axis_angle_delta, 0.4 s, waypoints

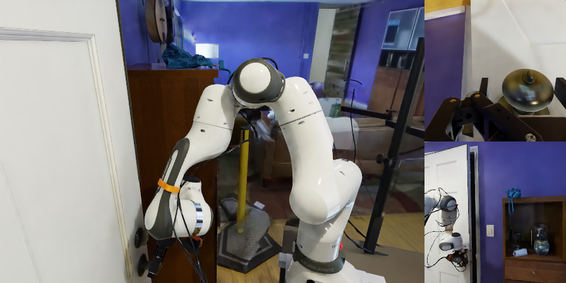R -92 483 -589, -20 31 -93, -97 -22 13, 76. Camera -618 113 102, 88 29 -37, 31 -95 0

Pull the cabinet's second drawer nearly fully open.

position: 3.3 -4.5 8.6; rotation: 0.17 0.34 -0.92 0.3
